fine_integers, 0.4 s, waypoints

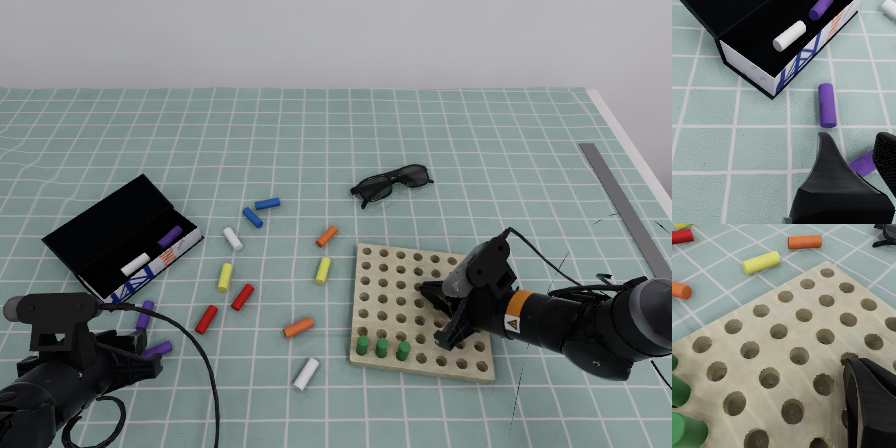R 331 -113 25, 58 60 -55, 72 -70 -1, 0. L 253 276 47, 72 -5 -69, -1 -100 6, 30. Camera 25 32 554, 63 -2 -78, -2 -100 2
33127,-11344,2526,-22886,-9594,-12233,0,25329,27643,4671,28373,214,12061,2962

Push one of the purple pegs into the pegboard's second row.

32941,-11453,2152,-23082,-9670,-11929,0,25405,27845,4568,28418,-15,12277,3074
